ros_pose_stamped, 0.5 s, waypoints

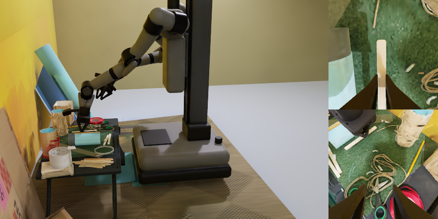R 421 -178 173, 55 53 -64, 70 -71 1, 34. L 519 -1 54, 19 0 -98, 1 -100 0, 10. Base. Camera 370 1827 820, -15 -93 -34, -99 16 0
right_pose: {position: {x: 0.4209, y: -0.1779, z: 0.1730}, orientation: {x: -0.839, y: -0.345, z: -0.391, w: 0.158}}
right_gripper: {position: 0.0336}
left_pose: {position: {x: 0.5194, y: -0.0006, z: 0.0536}, orientation: {x: -0.995, y: -0.005, z: -0.097, w: 0.002}}
left_gripper: {position: 0.0096}
base: {forward: 0.0000, left: 0.0000, turn_left: 0.000}

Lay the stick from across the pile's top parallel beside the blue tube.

right_pose: {position: {x: 0.4213, y: -0.1783, z: 0.1795}, orientation: {x: -0.838, y: -0.345, z: -0.393, w: 0.156}}
right_gripper: {position: 0.0334}
left_pose: {position: {x: 0.5176, y: -0.0007, z: 0.0327}, orientation: {x: -0.995, y: -0.005, z: -0.099, w: 0.003}}
left_gripper: {position: 0.0067}
